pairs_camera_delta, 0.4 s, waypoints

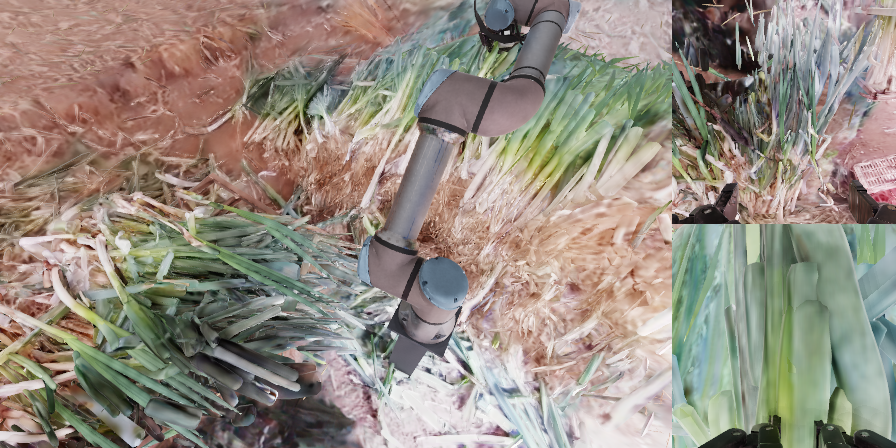R 548 -590 1218, 19 34 92, 83 45 -34, 24. L -553 507 253, -44 30 85, -52 68 -51, 88. Camera 1361, 0 -60 -80

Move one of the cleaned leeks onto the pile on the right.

R: position x=+7 y=+9 z=+18 rotation rx=-0.5 ry=-0.3 rz=+0.2 grip=-24
